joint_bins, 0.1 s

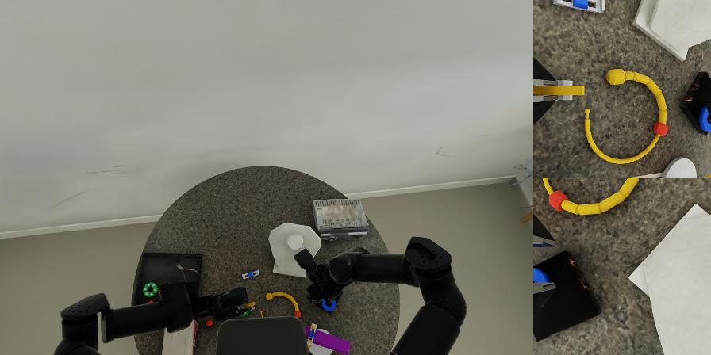R joints -77 -45 121 -102 -119 39 -39, 303 -200 71, 0 0 -100, 51 -86 0, 35. L joints -44 48 -96 -107 37 27 -7, 283 57 35, 11 -58 -81, -98 -18 0, 9. Camera 48 -6 1388, 48 -3 -88, -4 -100 1

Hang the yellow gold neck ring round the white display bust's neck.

128 128 128 128 128 128 128 83 124 122 129 124 134 149 131 0
